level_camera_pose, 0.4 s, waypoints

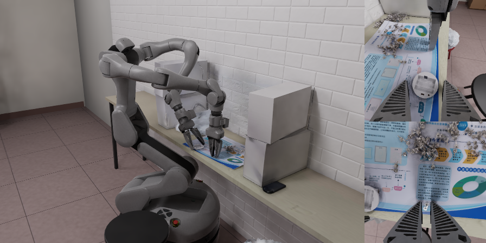R 182 793 1627, 0 100 0, 70 0 -71, 20. L 91 789 1749, 46 76 -46, -70 0 -71, 86. Camera 811, 0 34 94, 100 0 0
R546698657500600500570500429020 L523697687546576454430500429086

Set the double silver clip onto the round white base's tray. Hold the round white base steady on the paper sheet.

R546699657499600501570501429016 L523697687546576454430500429082
